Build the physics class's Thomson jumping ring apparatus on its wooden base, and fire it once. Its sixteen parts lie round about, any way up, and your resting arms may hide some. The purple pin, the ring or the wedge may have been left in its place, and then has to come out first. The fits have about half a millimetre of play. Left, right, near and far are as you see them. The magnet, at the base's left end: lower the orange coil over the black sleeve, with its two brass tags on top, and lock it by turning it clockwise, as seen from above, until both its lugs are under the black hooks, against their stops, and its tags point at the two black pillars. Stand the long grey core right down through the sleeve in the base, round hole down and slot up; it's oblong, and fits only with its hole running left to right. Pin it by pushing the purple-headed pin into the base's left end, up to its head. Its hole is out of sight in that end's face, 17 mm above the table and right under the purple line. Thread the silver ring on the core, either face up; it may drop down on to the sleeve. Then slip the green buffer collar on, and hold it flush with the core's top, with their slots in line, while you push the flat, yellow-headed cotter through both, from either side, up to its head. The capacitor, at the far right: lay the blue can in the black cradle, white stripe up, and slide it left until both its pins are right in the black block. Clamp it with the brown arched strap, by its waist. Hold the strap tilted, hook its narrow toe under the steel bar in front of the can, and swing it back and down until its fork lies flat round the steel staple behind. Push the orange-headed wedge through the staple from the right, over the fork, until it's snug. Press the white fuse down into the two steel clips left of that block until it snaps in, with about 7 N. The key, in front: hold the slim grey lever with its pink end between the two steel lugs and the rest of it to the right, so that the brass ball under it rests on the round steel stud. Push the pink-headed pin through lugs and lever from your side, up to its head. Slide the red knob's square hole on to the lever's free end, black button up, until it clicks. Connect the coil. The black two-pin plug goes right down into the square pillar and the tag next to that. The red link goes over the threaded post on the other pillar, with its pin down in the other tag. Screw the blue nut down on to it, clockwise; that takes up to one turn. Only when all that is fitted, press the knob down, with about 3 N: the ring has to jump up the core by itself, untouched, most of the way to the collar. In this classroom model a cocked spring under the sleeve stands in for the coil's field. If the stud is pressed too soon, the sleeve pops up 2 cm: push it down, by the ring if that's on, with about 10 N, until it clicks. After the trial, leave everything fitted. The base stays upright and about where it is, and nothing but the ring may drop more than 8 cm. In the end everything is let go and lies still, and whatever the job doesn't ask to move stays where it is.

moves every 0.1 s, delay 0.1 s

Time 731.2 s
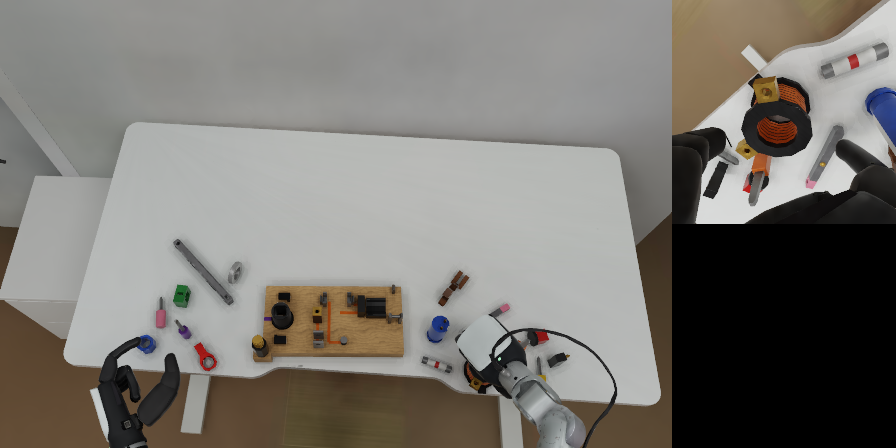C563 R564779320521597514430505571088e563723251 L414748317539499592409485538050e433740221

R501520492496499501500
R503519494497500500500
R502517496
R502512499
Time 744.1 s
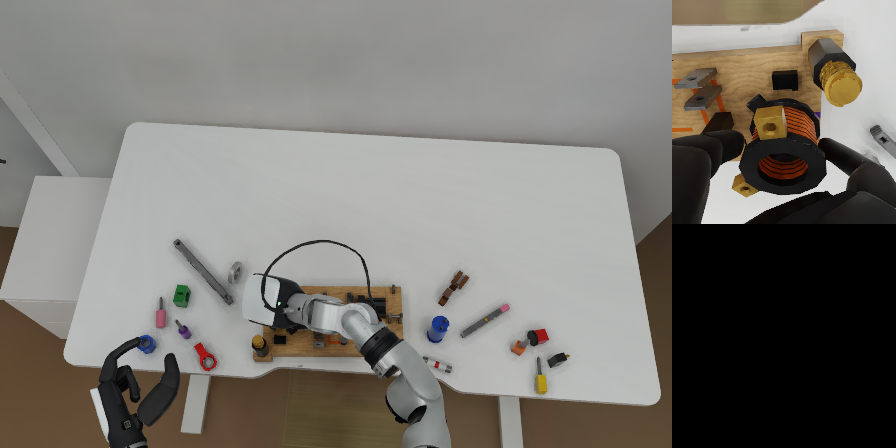C563 R467772343507597524401504509057e523723296 L414748317539498592409486538049e433740221

R499497501
R499497501
R499497501
R499497501
R499497501
R499498501
R500498501
hold
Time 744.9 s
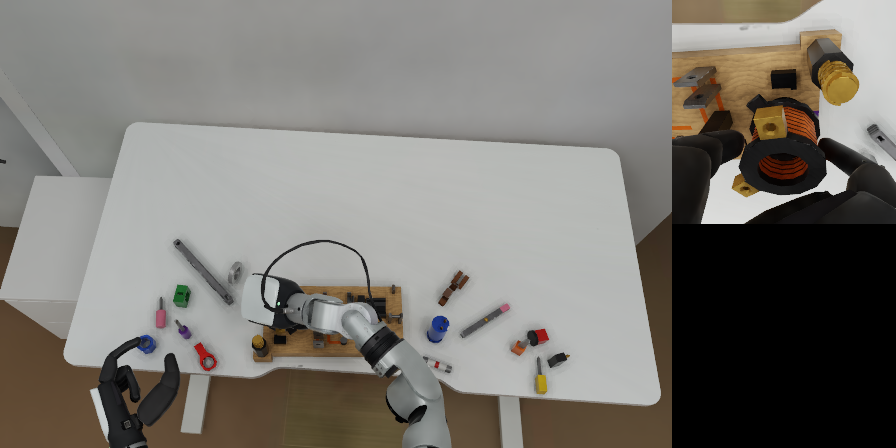C563 R467772344506597524400504509057e523723296 L414748317539498592409486538049e433740221

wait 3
R501502499499501499490
R503505498
R503505498
R504506498499500498490
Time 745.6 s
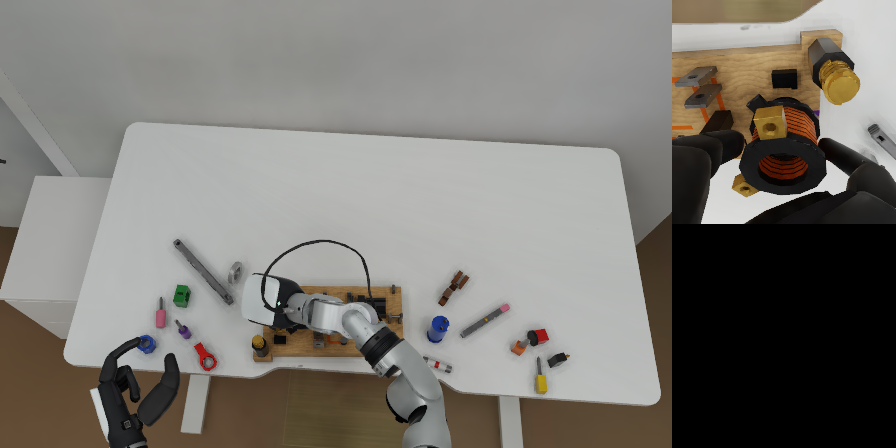C563 R467772343506597524400504509057e523723296 L414748317539498592409486538049e433740221

R505508497498500497490
R506509497498501497490
R505509497
R505509497
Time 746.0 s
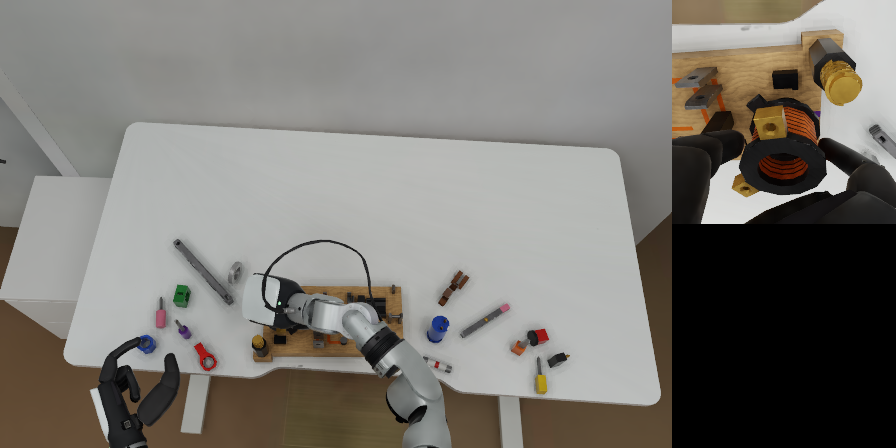C563 R467772344506597524401504509057e523723296 L414748317539498592409486538049e433740221

R505510497
R505511497
R505511497
R505511497
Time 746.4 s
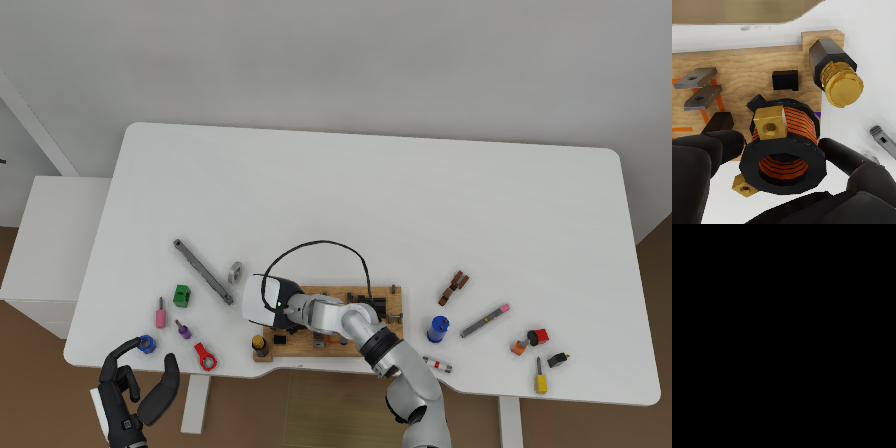C563 R467773344507597524401504509057e523723296 L414748317539498592409486538049e433740221

R505512497
R505512497
R503508498499500499490
R502504498
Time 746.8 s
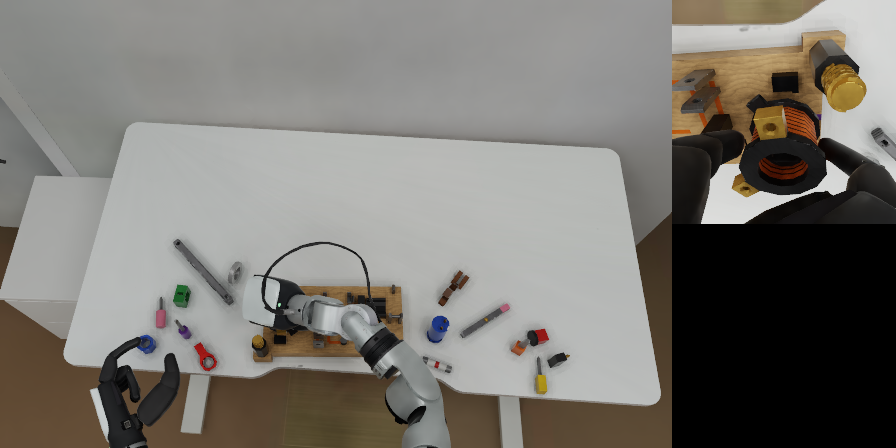C563 R467774344507597524401504509057e523724296 L414748317539498592409486538049e433740221

R501503498
R500501499500500500490
R499499500
R498498500500500501490
hold
